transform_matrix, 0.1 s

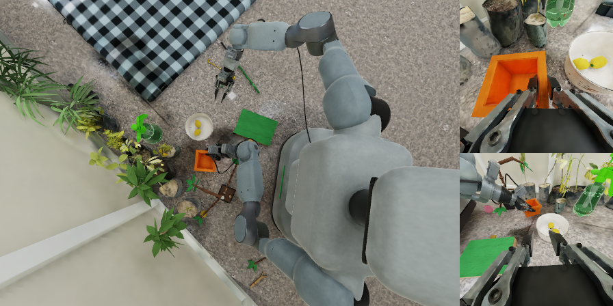R 400 -359 201, 22 83 -52, 97 -26 0, 33. L 443 -95 71, 74 9 -66, 6 -100 -7, 17. Camera 286 -44 1251, 2 -6 -100, -99 -15 -1
right matrix: 0.135 0.966 0.222 0.400 0.500 -0.260 0.826 -0.359 0.855 0.000 -0.518 0.201; gripper: 0.033
left matrix: 0.664 0.064 0.745 0.443 -0.008 -0.996 0.093 -0.095 0.747 -0.068 -0.661 0.071; gripper: 0.017

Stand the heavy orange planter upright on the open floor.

right matrix: 0.136 0.965 0.223 0.400 0.500 -0.261 0.826 -0.359 0.856 -0.001 -0.518 0.200; gripper: 0.032
left matrix: 0.672 0.057 0.739 0.437 -0.026 -0.995 0.101 -0.086 0.740 -0.087 -0.667 0.059; gripper: 0.000
